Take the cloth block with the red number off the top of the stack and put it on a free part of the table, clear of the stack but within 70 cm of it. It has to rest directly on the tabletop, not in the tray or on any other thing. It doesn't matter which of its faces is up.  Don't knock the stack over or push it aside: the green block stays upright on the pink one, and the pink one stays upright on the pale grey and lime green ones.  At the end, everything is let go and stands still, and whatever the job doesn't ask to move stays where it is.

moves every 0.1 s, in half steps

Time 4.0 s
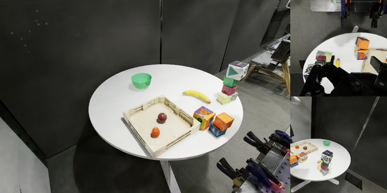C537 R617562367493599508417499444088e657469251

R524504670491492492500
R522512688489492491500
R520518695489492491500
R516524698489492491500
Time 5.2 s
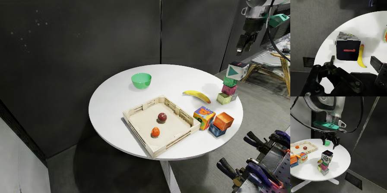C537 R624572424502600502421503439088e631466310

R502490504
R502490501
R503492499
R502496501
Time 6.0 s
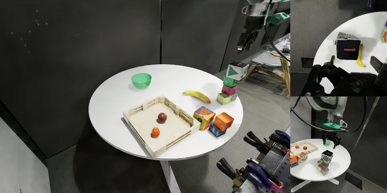C537 R624571424500600500421500438088e631467311

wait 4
R500502500
R503506502
R503522502
R504536505
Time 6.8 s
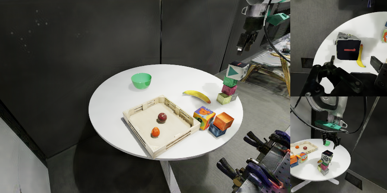C537 R624572424500600499421500438088e631467311

R504554505
R503566507
R502572504
R502572501
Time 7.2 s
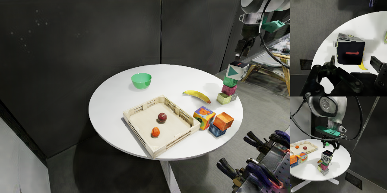C537 R625580425500600498421499438088e629469315

R502570501
R500568500
R500562500
R498560499
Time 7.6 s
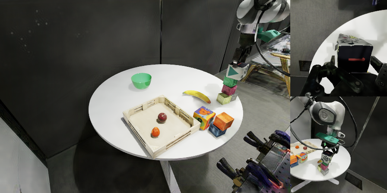C537 R625589425501600498421499438088e627471319

R497546498
R497536498
R497522498
R495512497
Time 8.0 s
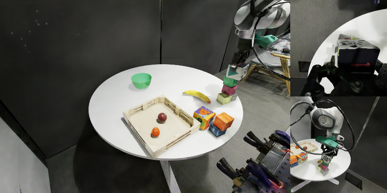C537 R625594425501600498421500438088e626472321

R496506495506498502460
R496504495506498502460
R496504495504498500460
R497504493503498502460
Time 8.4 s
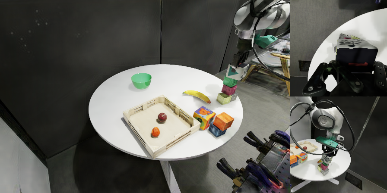C537 R625594426501600499422500438069e626472321

R497504491503498502460
R498502492502498501460
R498500492502500501460
R498500492
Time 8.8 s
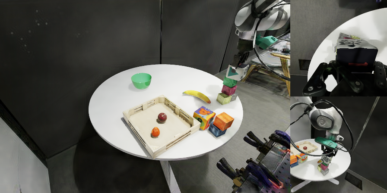C537 R625595425500600500422500438069e627472321

R499500494
hold
hold
R500490500
R500480500
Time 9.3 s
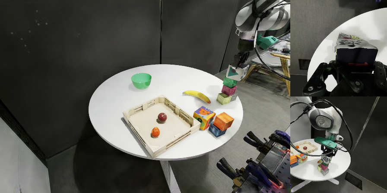C537 R625594425500600501422500438069e627471320

R500452500
R501426498
R503420499
R506422502
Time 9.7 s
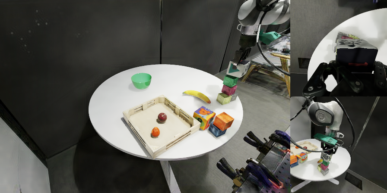C537 R624588424498600501422499437069e628470317

R507444504
R510466506497502493490
R512482508497504493490
R511488509497504493490
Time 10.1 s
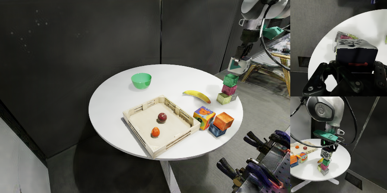C537 R623584424497600501423499436069e630468314

R511488509497504493490
R511488509497504493490
R510490511497504493490
R508492510
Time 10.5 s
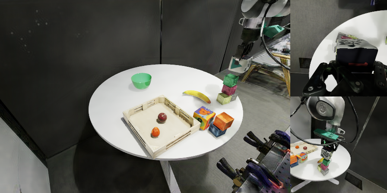C537 R624582424499600500422500437069e630468314

R506498509
R503504507
R500506504
R497504501
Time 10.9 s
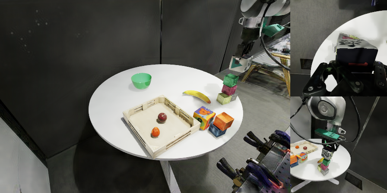C537 R625582425501600500422500438069e629469315

hold
hold
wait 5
R493498507
R488498516
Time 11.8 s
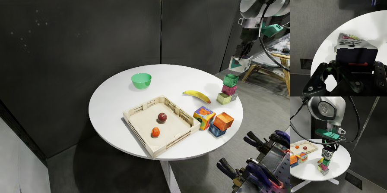C537 R625582425501600500422501438069e629469316

R471496541
R456498565
R433508597
R415520621
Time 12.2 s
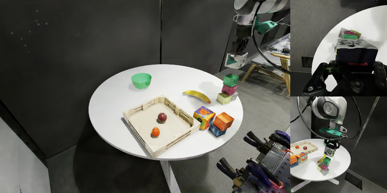C537 R620580433502600501422502437069e626472321

R403544637
R400564645
R410600637
R421626627498502506490
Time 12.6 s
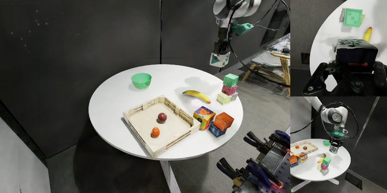C537 R607586450504600501422504437069e618485335

R440652604497502508490
R455666585497502508490
R468672565499502509490
R473672554502502508490
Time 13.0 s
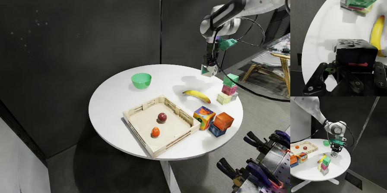C537 R601609459505600499423503436069e614503348

R479654541503504509490
R481636533502504511490
R485600526502504511490
R488574523504504512490
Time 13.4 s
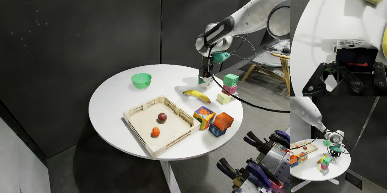C537 R600628461505600498423503436069e613515353

R487550520504504512490
R486540517504504512490
R486528515502504511490
R487522513502504511490
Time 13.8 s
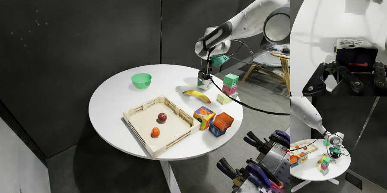C537 R600632462505600499423503436069e613518354

R490518512502504511490
R491516511502504511490
R490516508502504511490
R490518508502504511490
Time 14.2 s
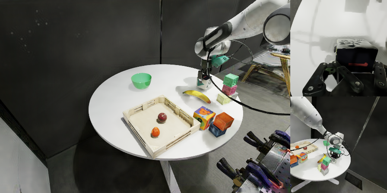C537 R599633463504600499422502437069e613519355

R493516507502502508490
R497512505501500506490
R498506503
R496502502
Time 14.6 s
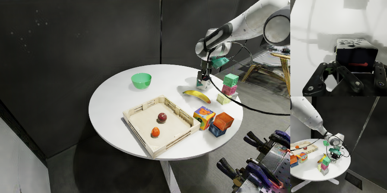C537 R599634464501600500421501438069e614520355

hold
hold
hold
hold
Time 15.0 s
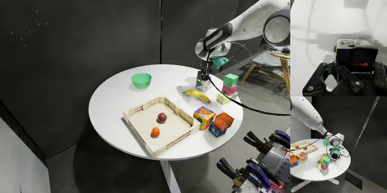C537 R599634464500600500422500437069e614520355

R501500498500500500520
R501500498500500500520
R501500498500500500520
R501498498500500500513
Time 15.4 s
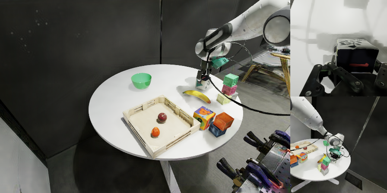C537 R598634464500600500422500437087e614520355

hold
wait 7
R501488498
R501480498
R501450498
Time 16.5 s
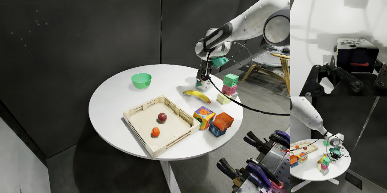C537 R598634464500600501422500437089e614519355

R502424497
R504390493
R507368485
R510368480495500497500
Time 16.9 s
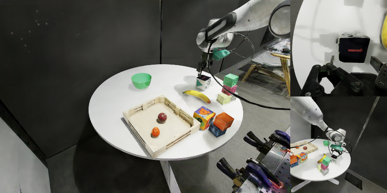C537 R597619467498600503422500437089e615514353

R513378475493500496500
R515412474493500493500
R515442474494500491500
R516474475494500491500
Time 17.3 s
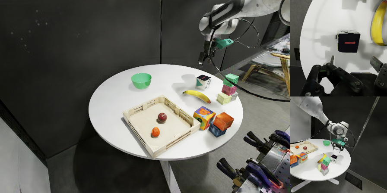C537 R596605467496600502422498437089e616507351

R517492478495500490500
R518500479495500490500
R517498480497500491500
R516496482497500491500
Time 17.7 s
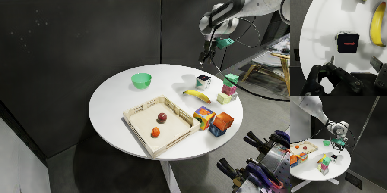C537 R597605466496600501422498437089e616506350

R515494484497500491500
R511494486498500492500
R508494488499502494500
R504496493
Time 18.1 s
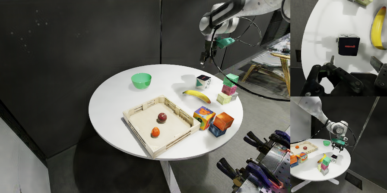C537 R598604464500600501423500437089e616505350

R502498497
hold
hold
hold
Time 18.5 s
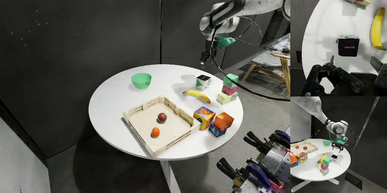C537 R599604464500600500422501438089e616504349

hold
hold
hold
hold
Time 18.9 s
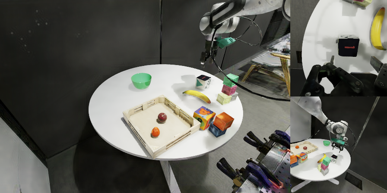C537 R599604464500600500422501438089e616504349

hold
hold
hold
hold
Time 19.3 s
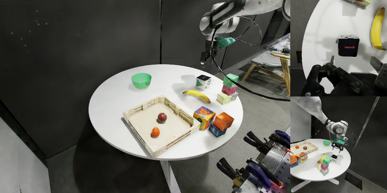C537 R599604464500600500422501438089e616504349

hold
hold
hold
hold
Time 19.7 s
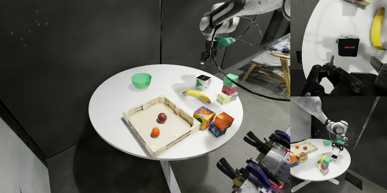C537 R599604464500600500422501438089e616504349

done
